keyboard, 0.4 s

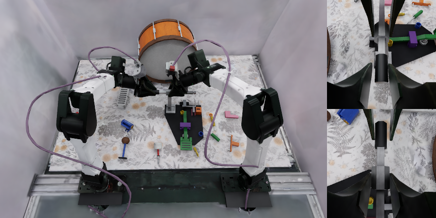R 15 695 507, -86 51 3, 3 0 100, 28. L -61 693 512, 97 23 -2, -2 -1 -100, 27. Camera 853, -2 86 51, 100 2 0

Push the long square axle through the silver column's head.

R> x28 L> d1 f1 s1 x1
